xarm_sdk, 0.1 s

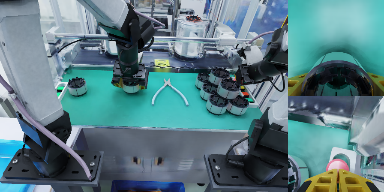R 341 -322 14, 68 6 -73, 16 -98 7, 0. L 290 76 3, 29 -2 -96, -9 -100 -1, 59. Camera -208 29 376, 77 0 -64, 2 -100 2
right.set_servo_cartesian([340.9, -322.2, 13.8, 174.4, -42.8, 13.3])
right.set_gripper_position(0)
left.set_servo_cartesian([289.9, 75.6, 3.2, -179.4, -16.9, -5.6])
left.set_gripper_position(533)

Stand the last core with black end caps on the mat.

right.set_servo_cartesian([339.0, -321.1, 10.2, 174.9, -41.7, 12.7])
left.set_servo_cartesian([287.9, 75.9, 0.9, -179.4, -16.3, -5.7])
left.set_gripper_position(160)
